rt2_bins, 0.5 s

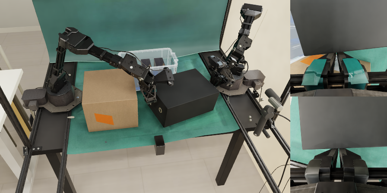R -105 -307 117, -13 49 -86, 96 29 2, 0. L -136 16 138, 40 -21 -89, -92 -9 -39, 0. Camera -985 157 909, 73 -10 -68, -14 -99 0

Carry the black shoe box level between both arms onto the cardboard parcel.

0 131 124 177 133 130 127 255 128 124 175 100 128 127 255
